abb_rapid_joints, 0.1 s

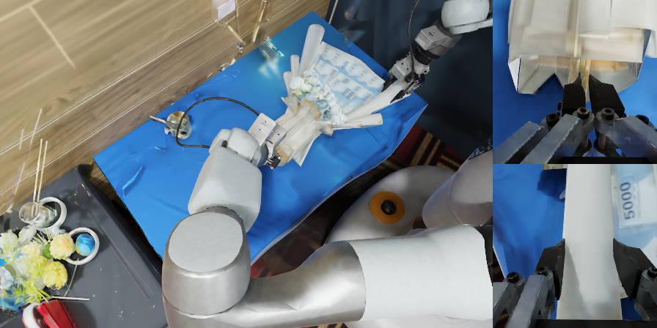R joints 6 11 -64 115 27 -30 -43, 330 -244 40, 7 34 -94, 98 -18 1, 39. L joints 137 37 -72 -101 -58 12 28, 418 144 45, 6 -50 -87, -99 -13 0, 6. Camera 165 466 930, 29 -25 -92, -67 -75 -1
T_ROB_R: MoveAbsJ [6.2,10.8,-64.3,114.9,26.7,-30.4,-42.8], vmax, fine, tool0;
T_ROB_R: g_MoveTo 39.3;
T_ROB_L: MoveAbsJ [136.9,37.0,-71.6,-100.7,-58.1,11.6,28.1], vmax, fine, tool0;
T_ROB_L: g_MoveTo 6.0;

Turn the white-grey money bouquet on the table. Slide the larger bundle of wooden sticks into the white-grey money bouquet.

T_ROB_R: g_MoveTo 32.0;
T_ROB_L: MoveAbsJ [136.9,37.0,-71.7,-100.7,-58.2,11.6,28.1], vmax, fine, tool0;
T_ROB_L: g_MoveTo 0.0;
